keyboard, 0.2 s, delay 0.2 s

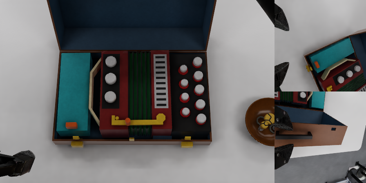R -4 604 495, -50 83 23, 0 -27 96, 32. L -240 729 174, 16 91 37, 92 0 -40, 71. Camera 861, -1 93 36, 100 1 0

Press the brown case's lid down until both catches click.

R> f1 x17
